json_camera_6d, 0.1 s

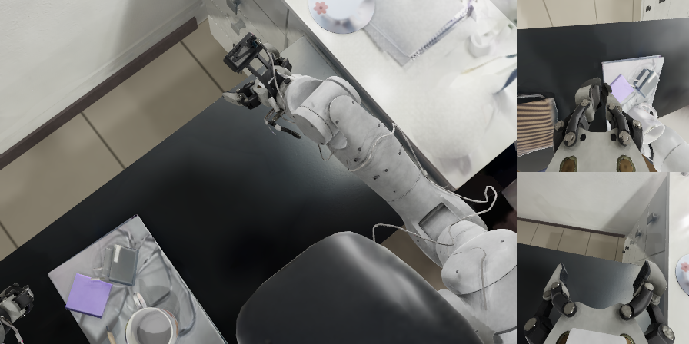R -27 -198 1161, -60 -39 70, 66 -73 17, 120. L -443 233 1110, 7 -21 98, 81 -56 -18, 0. Camera 1206, 0 -23 -97
{"right": {"position": [-0.027, -0.198, 1.161], "rotation": [-0.445, -0.567, -0.693, 0.665, -0.728, 0.168], "gripper": 0.120}, "left": {"position": [-0.443, 0.233, 1.110], "rotation": [-0.578, -0.806, -0.128, 0.813, -0.555, -0.176], "gripper": 0.000}}

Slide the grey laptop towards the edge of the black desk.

{"right": {"position": [-0.027, -0.198, 1.161], "rotation": [-0.445, -0.567, -0.693, 0.665, -0.728, 0.168], "gripper": 0.120}, "left": {"position": [-0.449, 0.237, 1.133], "rotation": [-0.610, -0.792, 0.016, 0.775, -0.600, -0.199], "gripper": 0.000}}
